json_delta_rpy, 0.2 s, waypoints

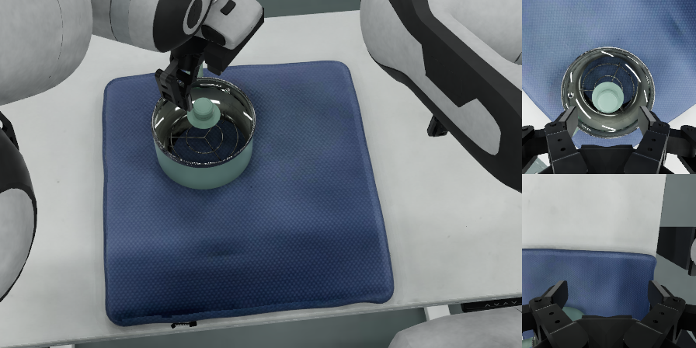R 328 -249 308, 0 0 -100, -100 -3 0, 85. L 458 19 208, 0 -1 -100, -77 64 0, 64. Camera -121 7 984, 48 -6 -87, -13 -99 0

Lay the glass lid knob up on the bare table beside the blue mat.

{"left": {"position": {"x": -0.4, "y": -1.4, "z": -17.5}, "rotation": {"roll": 1.5, "pitch": -0.7, "yaw": -0.5}}}
